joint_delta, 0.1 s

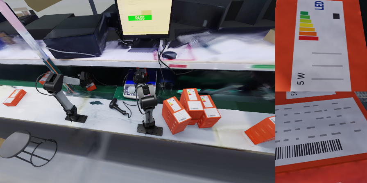R joints 22 89 45 21 13 6, 435 -199 150, 92 12 -38, 13 -99 -1, 98. L joints -3 96 43 7 -29 -36, 398 396 46, 62 46 -63, 67 -73 12, 98. Camera -341 -395 905, 60 20 -77, 20 -98 -10

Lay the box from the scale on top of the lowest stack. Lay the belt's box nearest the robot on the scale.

R478509505506468481500 L496513484517496506500
